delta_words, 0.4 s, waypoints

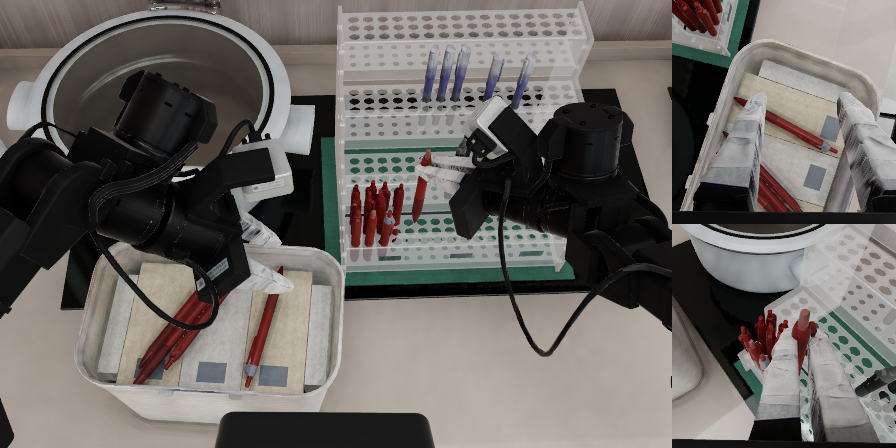R 107 633 453, -74 37 56, 60 -1 80, 9. L -47 596 320, 65 75 12, 26 -8 -96, 45. Camera 854, 1 86 52, 100 -2 0

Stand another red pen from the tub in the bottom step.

R left 7 down 20 away 8 tipnear 1 close 9 L left 6 down 10 near 23 tipaway 19 cw 24 tipleft 14 open 1
